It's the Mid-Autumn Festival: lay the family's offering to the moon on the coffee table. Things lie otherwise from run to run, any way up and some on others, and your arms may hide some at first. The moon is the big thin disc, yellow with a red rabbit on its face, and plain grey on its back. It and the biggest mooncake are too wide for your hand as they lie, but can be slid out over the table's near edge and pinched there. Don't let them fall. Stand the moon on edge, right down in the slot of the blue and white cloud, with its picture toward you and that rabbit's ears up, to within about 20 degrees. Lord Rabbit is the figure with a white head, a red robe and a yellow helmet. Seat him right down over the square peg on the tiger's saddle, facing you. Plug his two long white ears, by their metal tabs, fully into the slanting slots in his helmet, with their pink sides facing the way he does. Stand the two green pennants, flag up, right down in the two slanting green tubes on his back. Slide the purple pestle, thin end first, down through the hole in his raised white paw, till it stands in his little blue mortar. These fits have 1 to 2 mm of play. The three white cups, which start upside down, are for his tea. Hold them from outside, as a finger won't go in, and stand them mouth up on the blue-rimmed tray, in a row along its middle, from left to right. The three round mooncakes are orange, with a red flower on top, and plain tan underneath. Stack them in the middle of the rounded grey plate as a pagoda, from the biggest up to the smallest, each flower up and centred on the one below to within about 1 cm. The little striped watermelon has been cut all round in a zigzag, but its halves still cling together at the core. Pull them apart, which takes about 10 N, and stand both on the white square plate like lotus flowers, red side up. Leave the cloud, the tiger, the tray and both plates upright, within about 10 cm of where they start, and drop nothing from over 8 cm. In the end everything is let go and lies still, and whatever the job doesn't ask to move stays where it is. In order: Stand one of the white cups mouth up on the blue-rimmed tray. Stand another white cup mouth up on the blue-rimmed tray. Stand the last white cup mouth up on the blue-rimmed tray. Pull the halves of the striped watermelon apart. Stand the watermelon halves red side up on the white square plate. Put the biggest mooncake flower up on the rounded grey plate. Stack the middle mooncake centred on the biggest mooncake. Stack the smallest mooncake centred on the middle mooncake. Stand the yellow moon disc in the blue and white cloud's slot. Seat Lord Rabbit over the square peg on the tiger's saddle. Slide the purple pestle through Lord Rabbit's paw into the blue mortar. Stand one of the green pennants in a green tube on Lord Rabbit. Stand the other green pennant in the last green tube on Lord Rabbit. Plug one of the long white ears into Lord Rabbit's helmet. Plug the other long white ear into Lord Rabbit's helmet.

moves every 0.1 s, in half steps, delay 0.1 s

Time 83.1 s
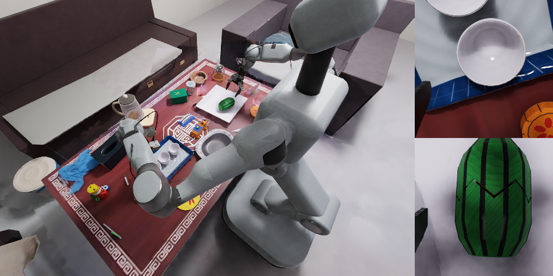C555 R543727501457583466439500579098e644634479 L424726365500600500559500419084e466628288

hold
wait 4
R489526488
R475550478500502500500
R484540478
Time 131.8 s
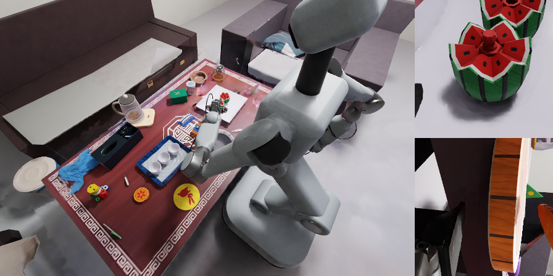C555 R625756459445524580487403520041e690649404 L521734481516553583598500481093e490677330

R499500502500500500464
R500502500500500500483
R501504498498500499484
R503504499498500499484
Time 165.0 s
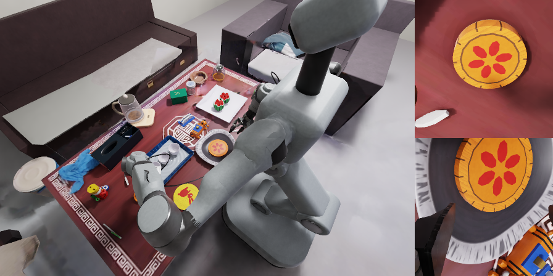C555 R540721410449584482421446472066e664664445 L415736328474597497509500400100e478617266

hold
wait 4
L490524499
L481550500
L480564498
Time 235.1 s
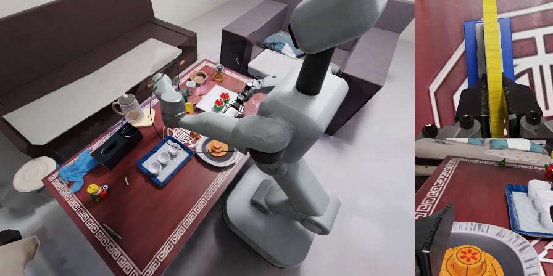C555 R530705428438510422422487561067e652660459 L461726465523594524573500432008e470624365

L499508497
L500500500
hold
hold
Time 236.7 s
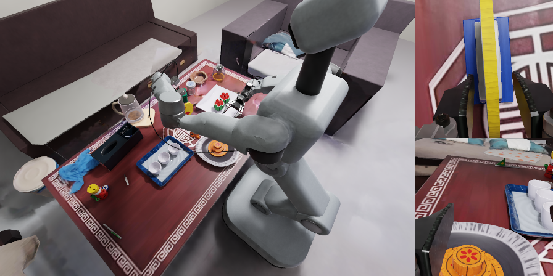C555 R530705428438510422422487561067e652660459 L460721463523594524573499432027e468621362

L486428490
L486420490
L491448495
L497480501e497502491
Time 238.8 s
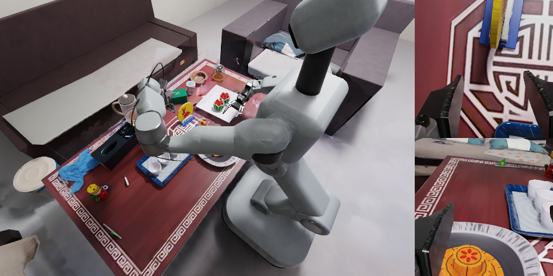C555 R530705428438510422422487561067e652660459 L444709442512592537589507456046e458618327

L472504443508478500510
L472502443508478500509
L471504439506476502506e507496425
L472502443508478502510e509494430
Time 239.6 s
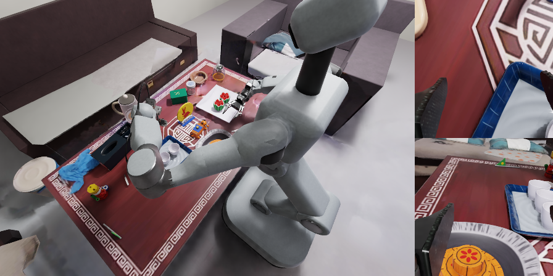C555 R530705428438510422422487561067e652660459 L428711417494587548599512490066e462620296

L468502442508476502506
L468504442508476500510
L468504440508476500509e522488448
L466504439508476502506e521486452
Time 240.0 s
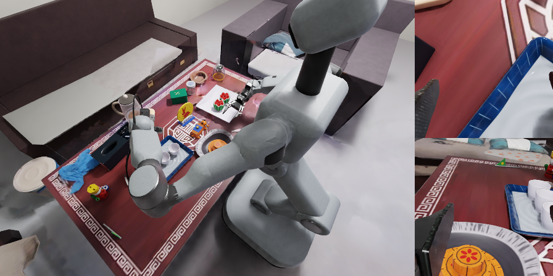C555 R530705428438510422422487561067e652660459 L420711405484584552599513509079e466620284

L467506437505478504510
L466506439506478502509
L468506440508476500506
L464504439508476502510
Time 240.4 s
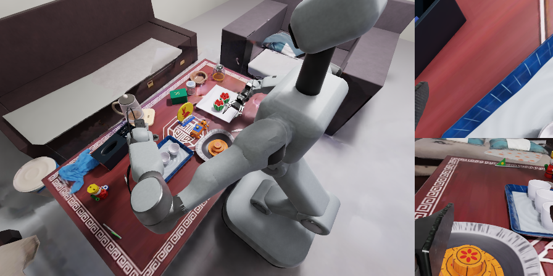C555 R530705428438510422422487561067e652660459 L412712392473581553595514527088e471618275

L467506437506476502509
L466504439508476502506
L464504441508476502505
L465506437506476500500
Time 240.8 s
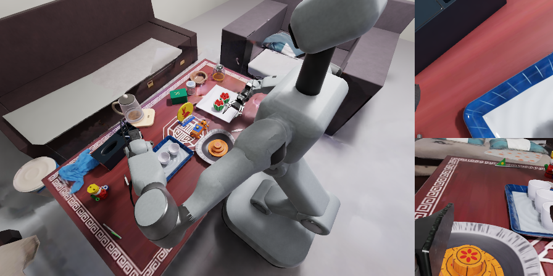C555 R530705428438510422422487561067e652660459 L404713379462577551589514544097e476616268

L464504439506476500500
L461504436508476502500
L463504438508476502500
L464508434506476502500
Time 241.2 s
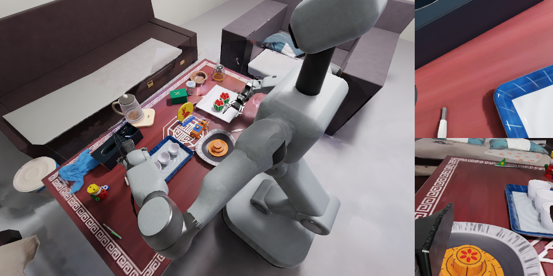C555 R530705428438510422422487561067e652660459 L396713366453574548579511560099e479615264

L463508436506476502500
L464510434506476502500
L464508434506476502500
L464508432506474502500
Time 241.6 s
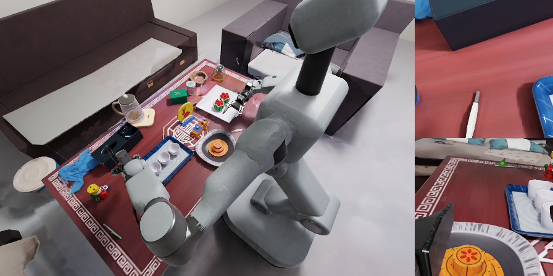C555 R530705428438510422422487561067e652660459 L388713354444571543568509573099e482614261

L462508434506474502500
L464510434506476500500
L464508434506476502500
L462506432506476502500
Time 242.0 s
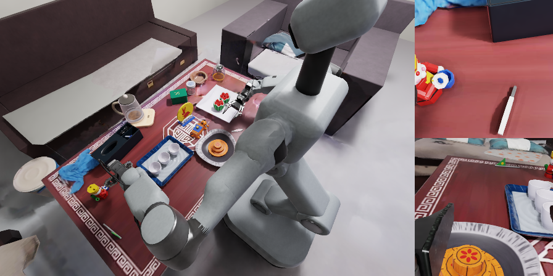C555 R530705428438510422422487561067e652660459 L380714341435567536553506585099e483613260

L468508440506478500500
L478506457502486501500
L483506467502488501500
L482504469504488501500e503510497
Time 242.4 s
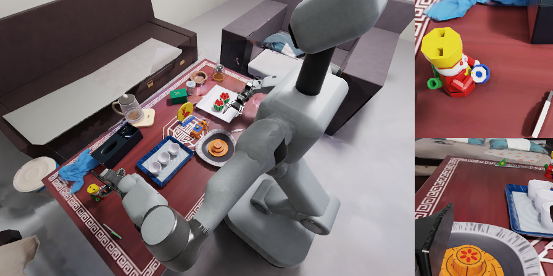C555 R530705428438510422422487561067e652660459 L375715332431566530542502591099e483613259

L484506470502488501500e503510497
L487504475502490501500
L488502484502494501500
L491502487502494501500
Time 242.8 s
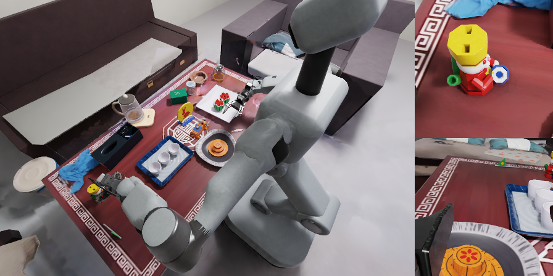C555 R530705428438510422422487561067e652660459 L372715326429565526536502593099e484614259

L492502491502494501500
L494502492
L494502492502496501500
L492502491502494501500
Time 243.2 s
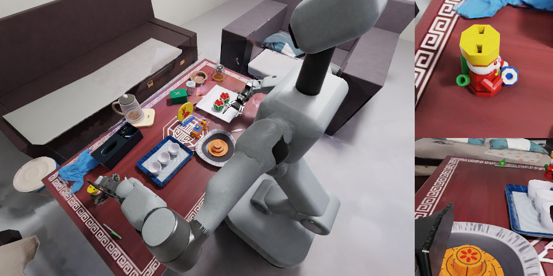C555 R530705428438510422422487561067e652660459 L370715324428564525533501594099e484614259

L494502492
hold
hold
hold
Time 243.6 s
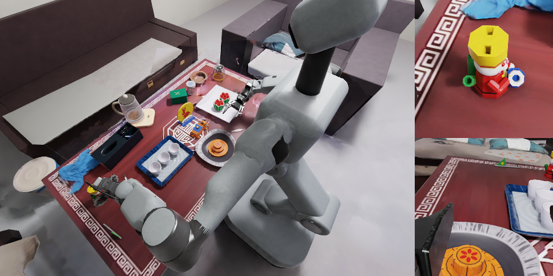C555 R530705428438510422422487561067e652660459 L370716323427564523531501595099e483615260

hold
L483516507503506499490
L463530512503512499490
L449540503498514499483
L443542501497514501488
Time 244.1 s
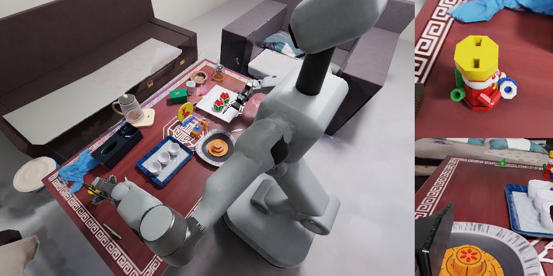C555 R530705428438510422422487561067e652660459 L364720326430564531539499592088e481619263

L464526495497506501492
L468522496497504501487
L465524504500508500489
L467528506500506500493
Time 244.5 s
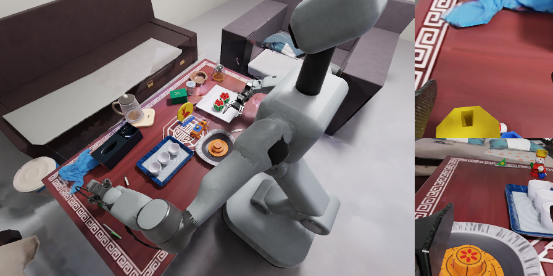C555 R530705428438510422422487561067e652660459 L357726328432564535545499589071e477625269

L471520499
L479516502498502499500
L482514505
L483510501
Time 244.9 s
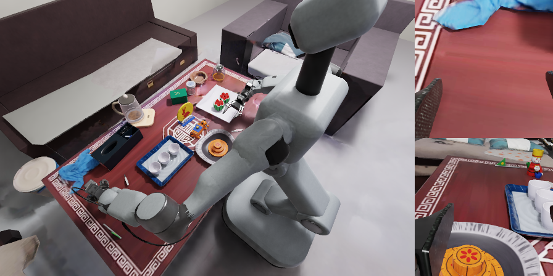C555 R530705428438510422422487561067e652660459 L352730328433564536547499589070e474629274

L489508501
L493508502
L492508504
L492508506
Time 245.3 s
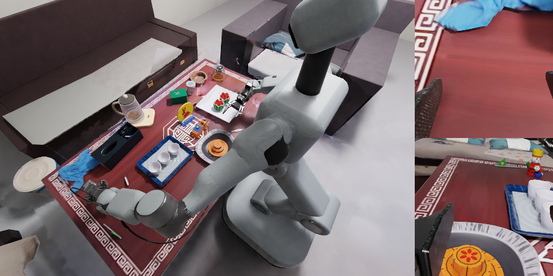C555 R530705428438510422422487561067e652660459 L350731329432564536546499589070e473631277

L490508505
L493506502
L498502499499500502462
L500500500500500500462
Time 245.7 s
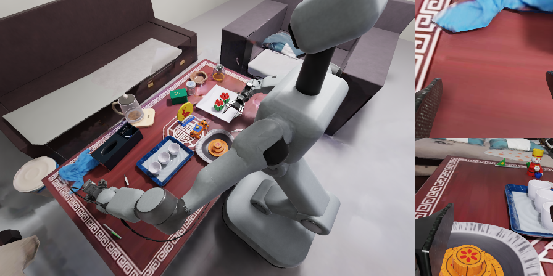C555 R530705428438510422422487561067e652660459 L349732330432564536546499589059e472633279

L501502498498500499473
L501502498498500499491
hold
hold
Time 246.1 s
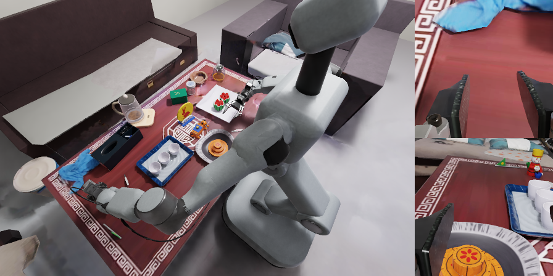C555 R530705428438510422422487561067e652660459 L349733330432564536546500589033e472633279

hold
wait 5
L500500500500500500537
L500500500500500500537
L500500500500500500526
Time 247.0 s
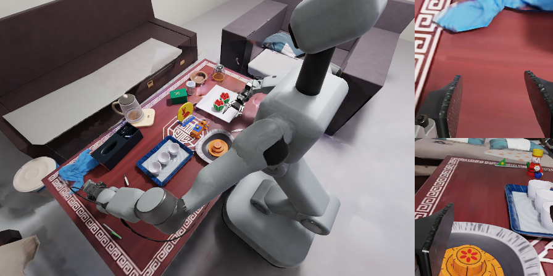C555 R530705428438510422422487561067e652660459 L349733330432564535546500589061e472633279

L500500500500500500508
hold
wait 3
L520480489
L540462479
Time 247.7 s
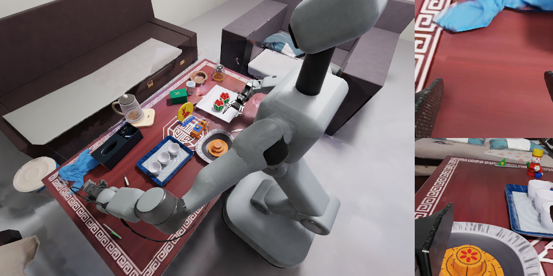C555 R530705428438510422422487561067e652660459 L350731329432565535546500589068e474630276

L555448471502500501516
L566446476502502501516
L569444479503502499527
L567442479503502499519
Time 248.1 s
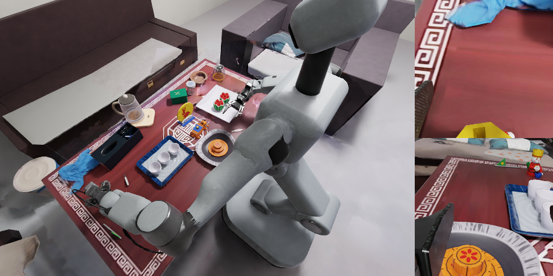C555 R530705428438510422422487561067e652660459 L362720322432564535546500589088e480620264

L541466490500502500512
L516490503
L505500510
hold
